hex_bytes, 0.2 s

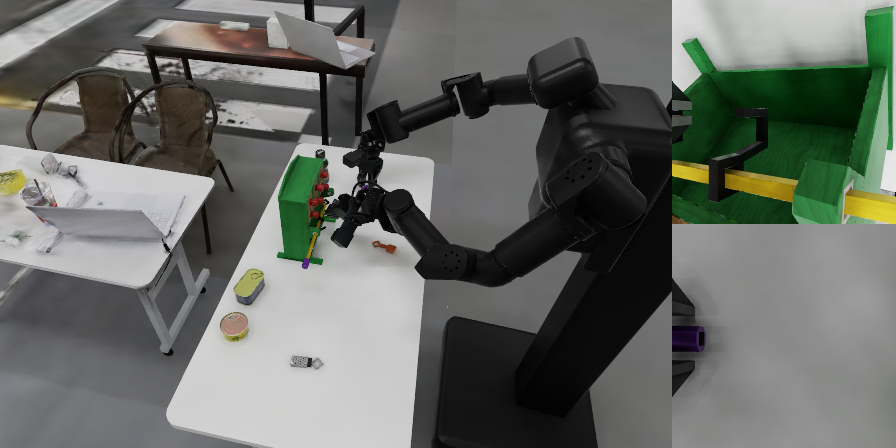R 115 1022 1283, -9 99 -8, -71 0 71, 32. L -16 930 1034, -56 63 55, -71 -70 9, 4. Camera 1042, 0 69 73, 100 0 0

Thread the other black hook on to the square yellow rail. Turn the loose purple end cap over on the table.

800800800800800800B208227FC7FA800800800FFF
